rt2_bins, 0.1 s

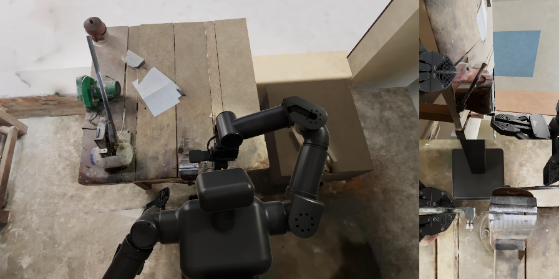R 245 -3 158, 0 12 -99, 100 -1 0, 8. L 171 230 88, 86 -51 -5, -51 -86 0, 0. Camera -18 35 1260, 34 -2 -94, -7 -100 -1

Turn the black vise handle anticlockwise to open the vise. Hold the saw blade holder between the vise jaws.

0 128 128 128 128 128 128 255 128 128 128 128 128 128 255
